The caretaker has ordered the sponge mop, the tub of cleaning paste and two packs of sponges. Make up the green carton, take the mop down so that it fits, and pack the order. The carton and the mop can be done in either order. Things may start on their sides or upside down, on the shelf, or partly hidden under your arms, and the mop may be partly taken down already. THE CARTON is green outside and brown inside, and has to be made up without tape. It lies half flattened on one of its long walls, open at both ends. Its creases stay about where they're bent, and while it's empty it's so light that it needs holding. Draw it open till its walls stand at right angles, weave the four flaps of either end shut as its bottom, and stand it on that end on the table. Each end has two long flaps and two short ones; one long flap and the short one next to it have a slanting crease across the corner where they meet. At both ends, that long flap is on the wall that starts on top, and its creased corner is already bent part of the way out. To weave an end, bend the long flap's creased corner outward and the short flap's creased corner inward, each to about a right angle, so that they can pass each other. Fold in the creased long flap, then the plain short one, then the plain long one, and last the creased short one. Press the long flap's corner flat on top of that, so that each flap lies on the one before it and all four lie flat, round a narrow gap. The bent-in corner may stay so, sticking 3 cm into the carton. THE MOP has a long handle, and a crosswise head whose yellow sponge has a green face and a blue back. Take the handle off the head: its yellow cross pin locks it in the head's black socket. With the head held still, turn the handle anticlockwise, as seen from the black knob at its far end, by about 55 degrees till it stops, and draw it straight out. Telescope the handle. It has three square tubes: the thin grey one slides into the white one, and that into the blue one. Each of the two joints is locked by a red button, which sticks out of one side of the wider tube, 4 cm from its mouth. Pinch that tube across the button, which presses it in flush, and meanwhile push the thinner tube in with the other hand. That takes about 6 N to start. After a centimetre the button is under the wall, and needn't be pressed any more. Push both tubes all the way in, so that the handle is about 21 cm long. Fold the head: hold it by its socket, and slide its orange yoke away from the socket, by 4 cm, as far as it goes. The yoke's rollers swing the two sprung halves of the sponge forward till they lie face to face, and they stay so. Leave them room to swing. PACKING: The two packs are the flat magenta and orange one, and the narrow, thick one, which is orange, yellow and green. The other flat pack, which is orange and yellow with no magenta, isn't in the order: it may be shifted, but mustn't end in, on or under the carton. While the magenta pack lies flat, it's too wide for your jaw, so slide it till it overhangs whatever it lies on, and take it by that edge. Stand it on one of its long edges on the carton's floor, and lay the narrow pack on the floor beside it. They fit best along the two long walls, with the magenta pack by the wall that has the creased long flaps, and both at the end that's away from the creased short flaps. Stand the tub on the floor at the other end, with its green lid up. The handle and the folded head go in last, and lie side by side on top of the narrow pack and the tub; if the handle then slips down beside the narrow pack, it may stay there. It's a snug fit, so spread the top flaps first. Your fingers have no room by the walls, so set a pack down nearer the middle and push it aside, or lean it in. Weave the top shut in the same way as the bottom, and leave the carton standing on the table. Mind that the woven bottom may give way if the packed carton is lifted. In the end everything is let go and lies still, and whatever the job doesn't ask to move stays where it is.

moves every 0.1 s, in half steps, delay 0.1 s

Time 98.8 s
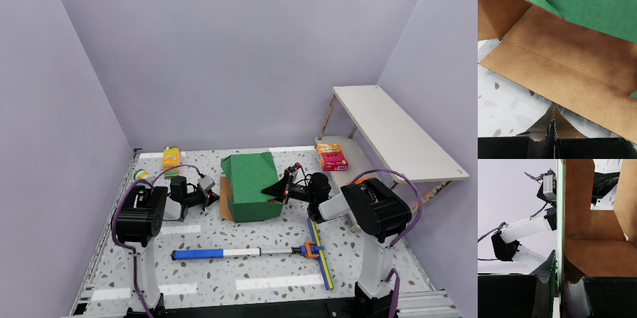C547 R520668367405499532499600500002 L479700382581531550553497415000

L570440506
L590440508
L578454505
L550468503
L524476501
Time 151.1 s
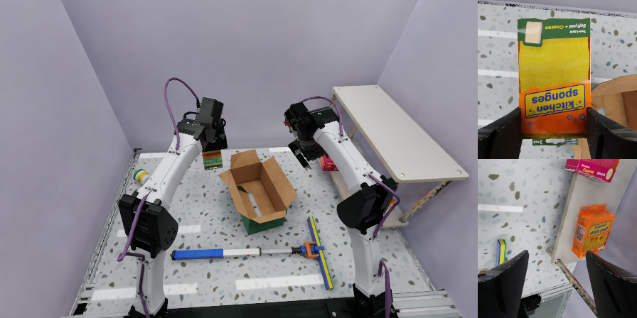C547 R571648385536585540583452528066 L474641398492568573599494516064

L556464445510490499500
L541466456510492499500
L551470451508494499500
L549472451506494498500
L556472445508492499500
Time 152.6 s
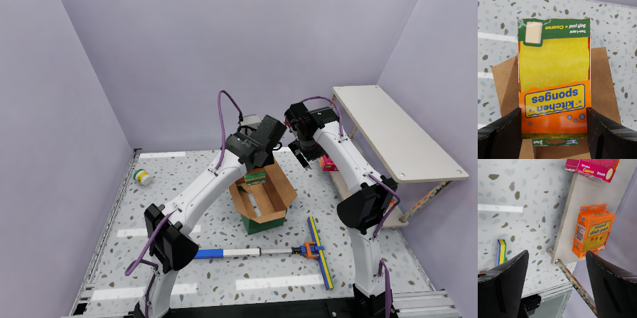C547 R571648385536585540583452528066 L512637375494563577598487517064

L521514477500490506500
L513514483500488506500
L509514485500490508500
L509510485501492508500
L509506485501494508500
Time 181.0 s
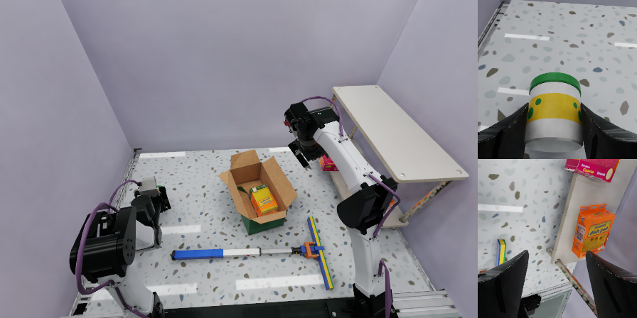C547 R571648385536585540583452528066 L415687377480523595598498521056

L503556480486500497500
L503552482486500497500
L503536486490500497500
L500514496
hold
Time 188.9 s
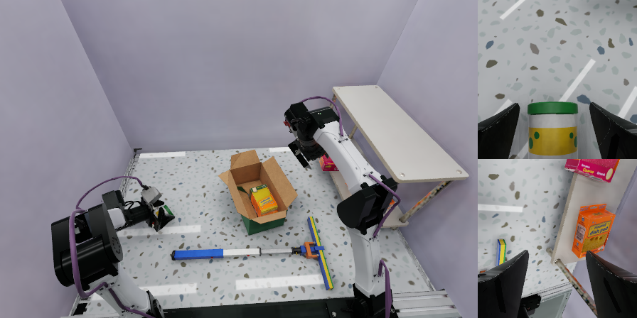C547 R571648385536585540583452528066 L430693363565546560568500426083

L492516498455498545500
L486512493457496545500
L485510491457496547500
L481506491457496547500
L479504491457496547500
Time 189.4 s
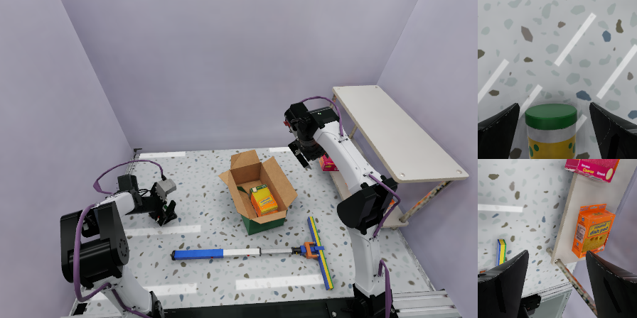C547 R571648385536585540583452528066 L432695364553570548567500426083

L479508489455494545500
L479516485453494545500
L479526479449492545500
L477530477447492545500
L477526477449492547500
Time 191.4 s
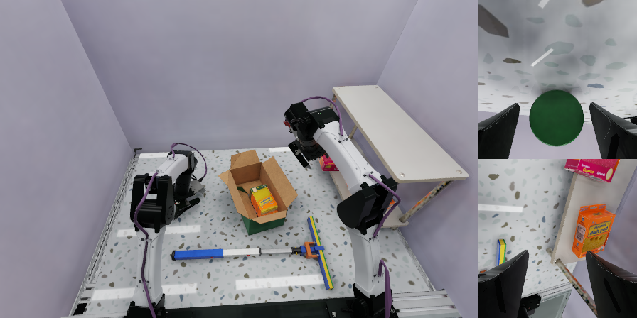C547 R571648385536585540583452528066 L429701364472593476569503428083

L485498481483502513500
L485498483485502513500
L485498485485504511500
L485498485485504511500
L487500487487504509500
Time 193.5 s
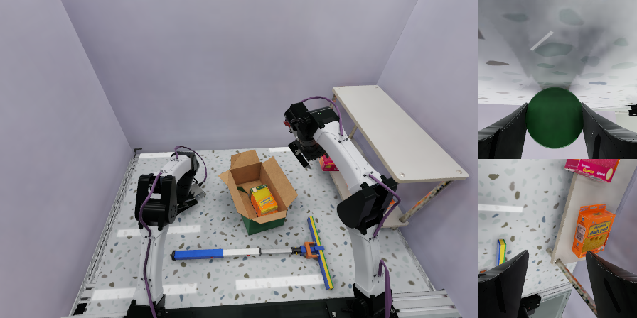C547 R571648385536585540583452528066 L427701361465589469568501427060

L502500502502500498460
L502500502502500498460
L504480502513498487490
L504462504523498477490
L508452506534498466490
L511444511541496458490
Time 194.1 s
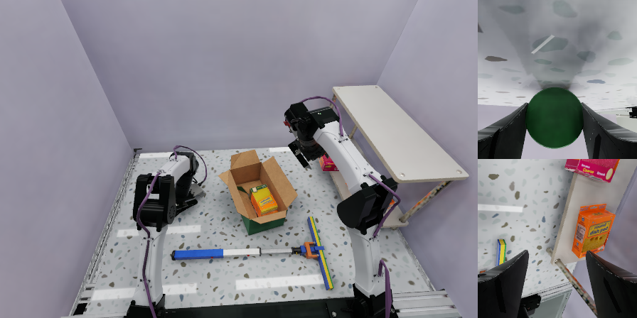C547 R571648385536585540583452528066 L429700361473593475569501427060

L507446512541494460490
L503450510538494462490
L503458510538494462490
L505462510538494462490
L507464514542494465490
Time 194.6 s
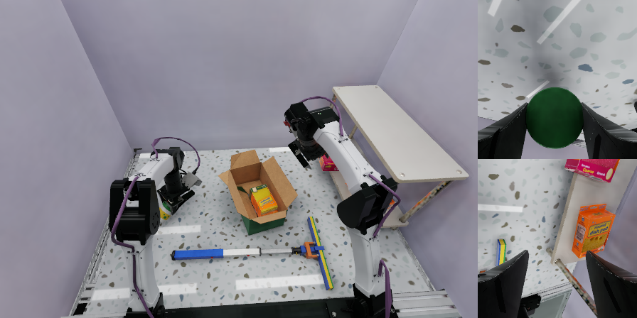C547 R571648385536585540583452528066 L430693363495600495572500431060

L511462521546492465490
L514464525548490465490
L516464531550488465490
L516466537554486465490
L515468541556484465490
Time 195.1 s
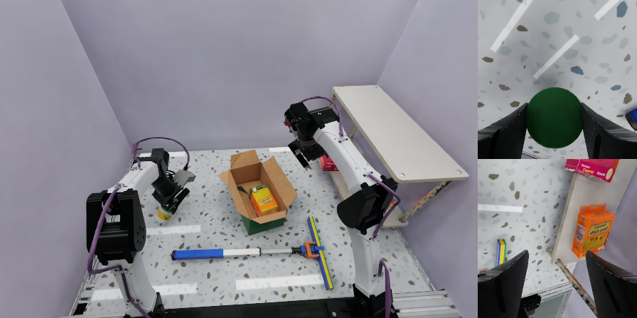C547 R571648385536585540583452528066 L432689362515597517577499436060

L517466545558482464490
L519464551560480464490
L520460557562480464490
L520456561564480464490
L520450565566480464490
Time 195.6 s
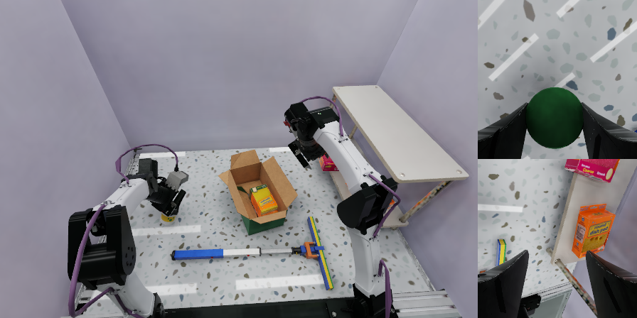C547 R571648385536585540583452528066 L434690362528587541584499445060

L520446569568480464490
L518440571570480464490
L517434573574480463490
L514432569562486472490
L510432563551494479490
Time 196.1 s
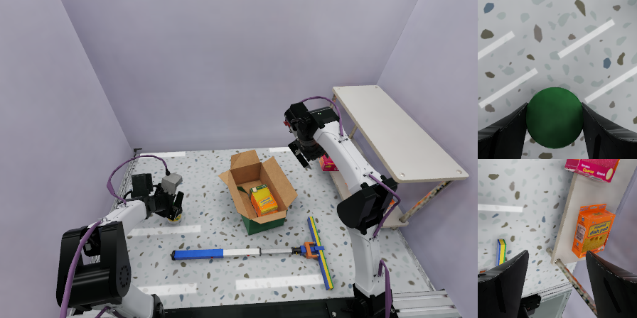C547 R571648385536585540583452528066 L437690364533570564590496458060

L506434559541500489490
L505438550537502492490
L503446542530502494490
L504450536528504494490
L502452534526504496490
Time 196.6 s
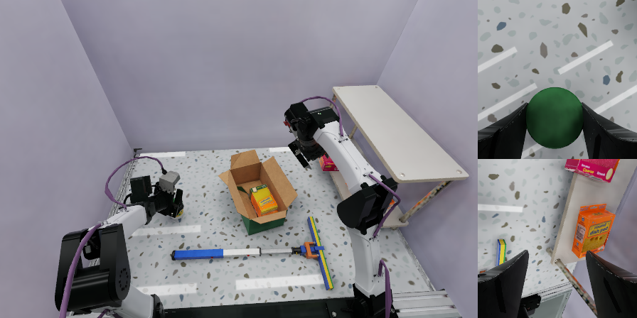C547 R571648385536585540583452528066 L438688367534564569591496459060

L500456532524502498490
L496464528520502499490
L497474522516500501490
L495486514510500503490
L496494508506500502490
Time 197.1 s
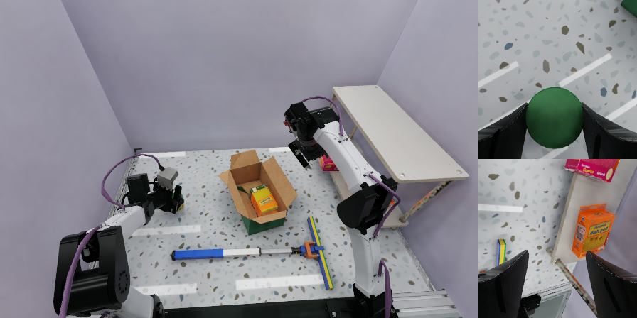C547 R571648385536585540583452528066 L438683371537556574590497457060

L498498504
hold
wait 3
L522462505500492502490
L543420513500484500490
L561382520500476500490
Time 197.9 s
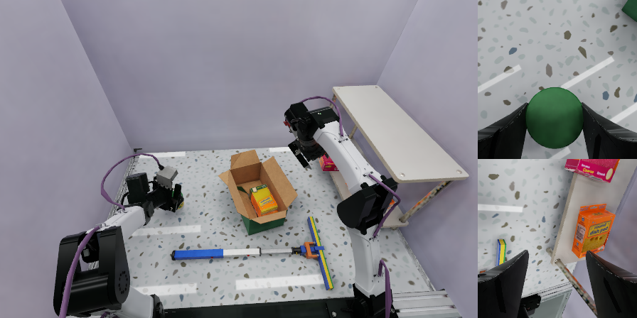C547 R571648385536585540583452528066 L439681371536555576591498458060

L572356531500470498490
L562348538502464498490
L550358533498458500490
L553378525492454500490
L557388524490450499490
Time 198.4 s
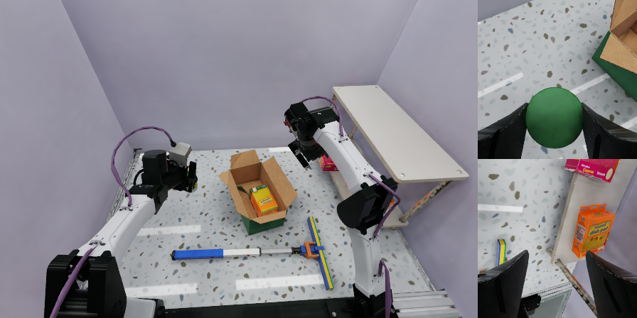C547 R571648385536585540583452528066 L455654377530550581594498466060

L561416526492452500490
L556450532492452501490
L550484533488452503490
L524506528486458505490
L528506530492458505490
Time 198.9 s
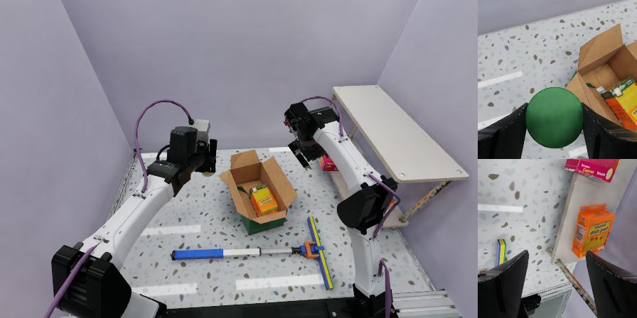C547 R571648385536585540583452528066 L474639381518552584598495482060

L536498532498458506490
L552490539502456506490
L546488535504464504490
L548496533504464504490
L542502531504460504490
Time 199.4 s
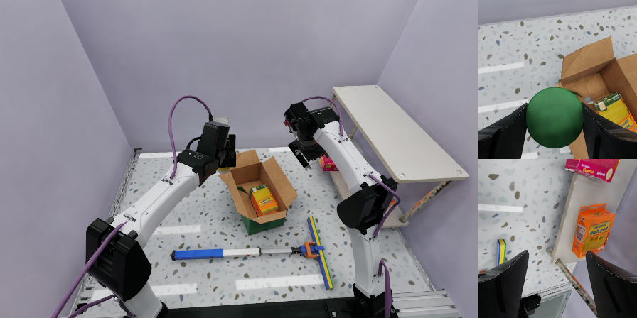C547 R571648385536585540583452528066 L487640385509554584600493493060

L550504539504456506490
L536502532506462506490
L542510527504464506490
L535510522503462508490
L534506526505460508490
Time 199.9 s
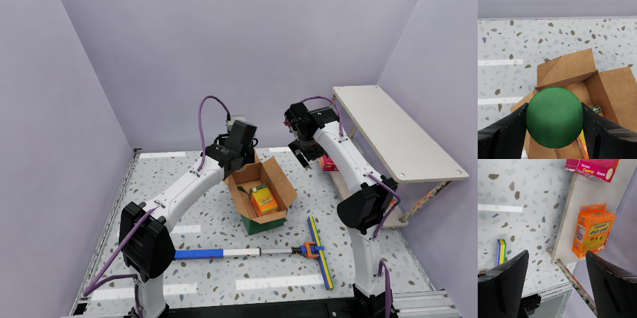C547 R571648385536585540583452528066 L499642390500554584600492506060

L526508526505462510490
L511510511503468512490
L502508506503470514490
L494504506503472514490
L494500506505472514490
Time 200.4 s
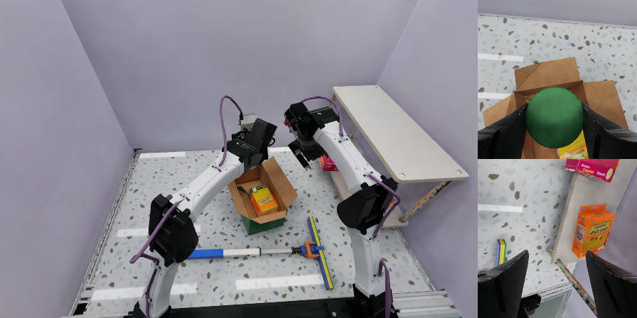C547 R571648385536585540583452528066 L508644394492554584598490515060

L494502506505474514490
L494506502503476514490
L494506500503478514490
L494506502503478514490
L490506499503478516490
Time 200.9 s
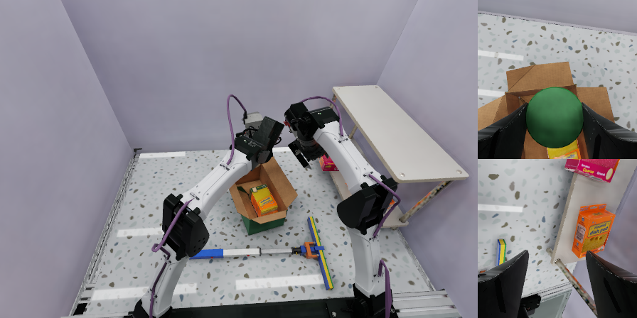C547 R571648385536585540583452528066 L511644396490554584598489519060

L486504497505480516490
L480506495503480518490
L474504492503482518490
L474502494505482518490
L474502494505482516490
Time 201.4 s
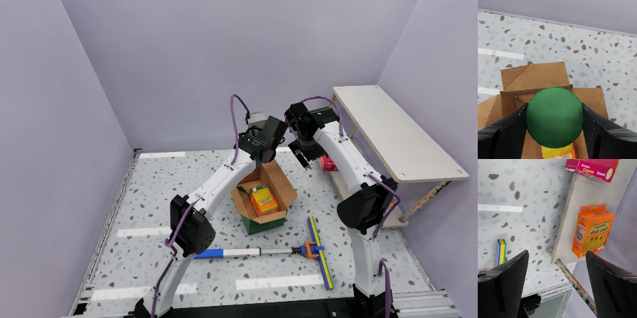C547 R571648385536585540583452528066 L513644396488554583597489521060

L474502494505482516490
L476504497505484516490
L478502499505486514490
L480496503505488510490
L480490505505490508490
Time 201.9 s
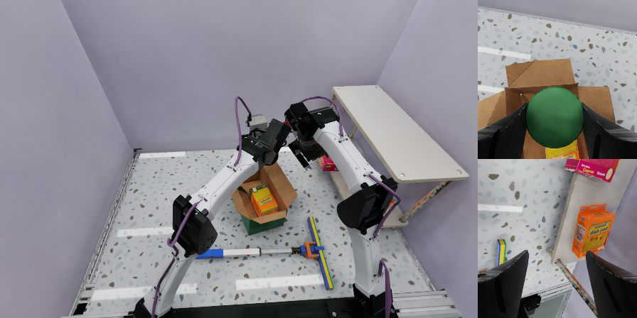C547 R571648385536585540583452528066 L512646395482553583597494525060

L484486505506492504490
L488490503504496502490
L492496501
hold
hold
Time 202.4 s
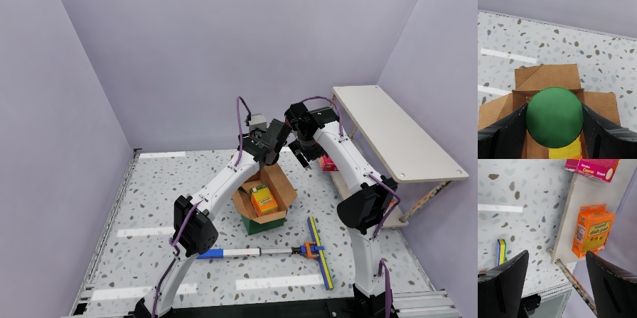C547 R571648385536585540583452528066 L510645396478551583596496528060

hold
L502530502494500498490
L502558504490496495490
L502560506490496493490
L501574510491494489490
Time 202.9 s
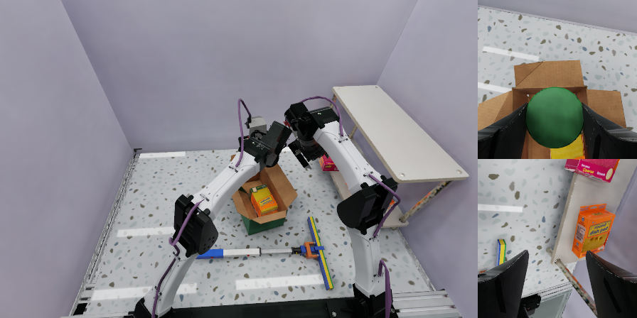C547 R571648385536585540583452528066 L510649395477553582596497529060

L503588514489494487490
L503580514489496487490
L503582516489498485490
L507592518491498485490
L509590515491500487490
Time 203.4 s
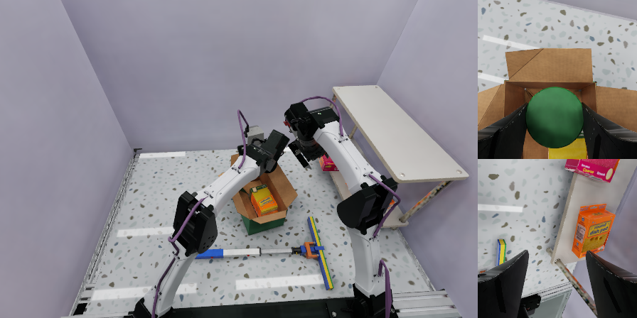C547 R571648385536585540583452528066 L509662396475557578594496533060

L509594513491502487490
L511586515493502486490
L511584517493502486490
L509576515495502486490
L509568517495502488490
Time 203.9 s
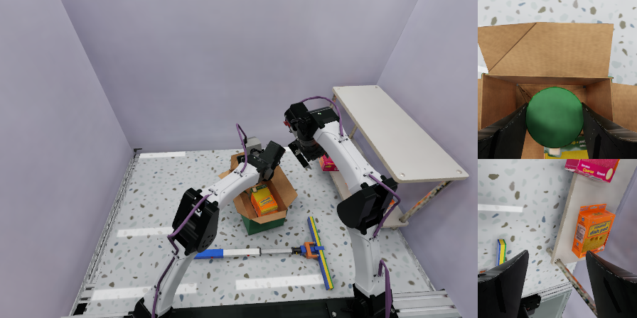C547 R571648385536585540583452528066 L509675396476561576594496534060

L509566513495502490490
L507558510495504492490
L507554508495502492490
L506554506494502494490
L504550506494502494490
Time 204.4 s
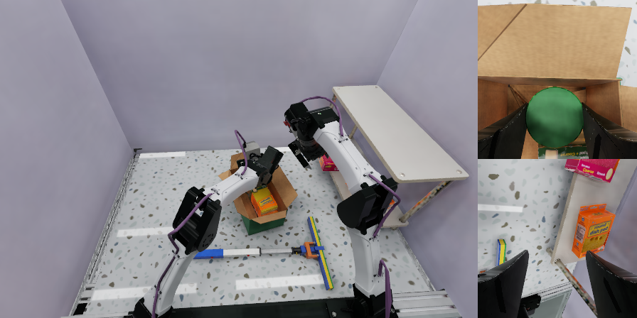C547 R571648385536585540583452528066 L510681397477561576594493534060

L504552506494502494490
L502554506492502496490
L502548506492502496490
L502542506492502496490
L500538504492502496490
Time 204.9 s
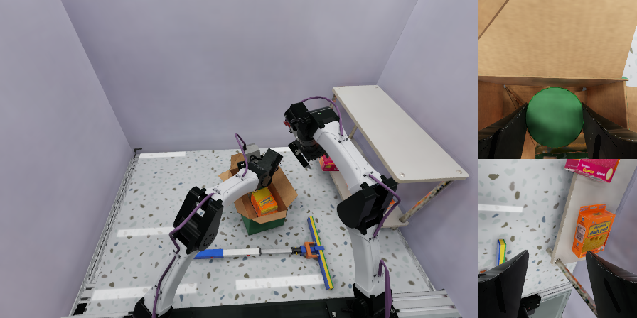C547 R571648385536585540583452528066 L510684398478561576594492534060

L500534502492502496490
L502534502492502496490
L500534502492502496490
L500532502492502496490
L500524500494502498490
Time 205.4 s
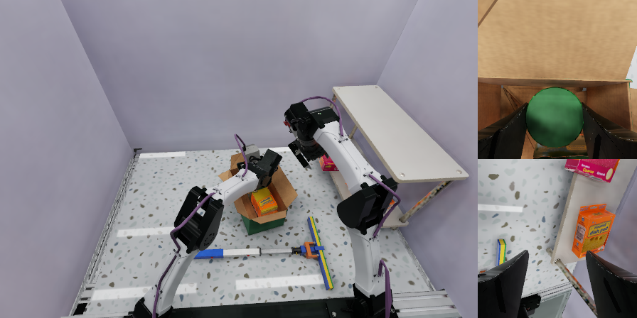C547 R571648385536585540583452528066 L510686398479562575594492533060

L500512498
L504500498
L504494498
L504496498
L504496498
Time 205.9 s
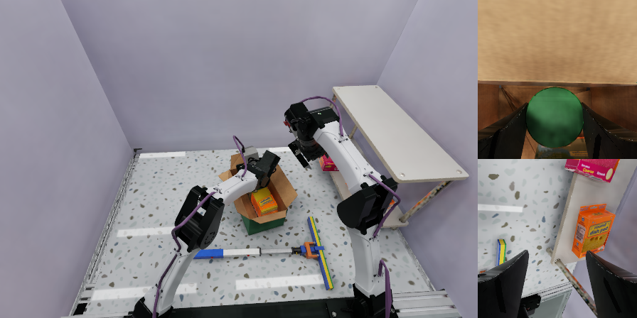C547 R571648385536585540583452528066 L509689399479564574594492533060

L502496498
L502496498
L502496498
L502496498
L502496498
L502496498
L502496498500500500514
L500496498500500500509
L500496500500500500508
L498498498
L498498496
